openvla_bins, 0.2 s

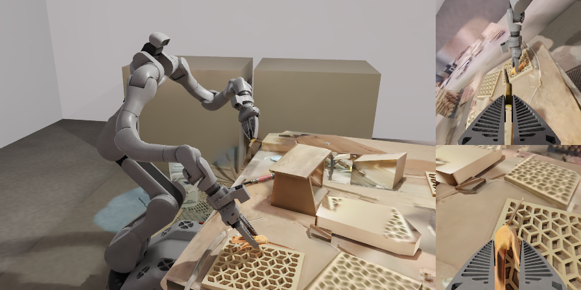R 134 346 1399, 61 77 19, -8 30 -95, 54. L 155 -36 1707, 10 77 -63, -70 50 50, 14. Base. Camera 867, 0 -94 -34

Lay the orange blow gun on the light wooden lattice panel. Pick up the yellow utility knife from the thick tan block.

128 134 130 128 128 129 43 128 128 128 128 128 128 0 128 128 128
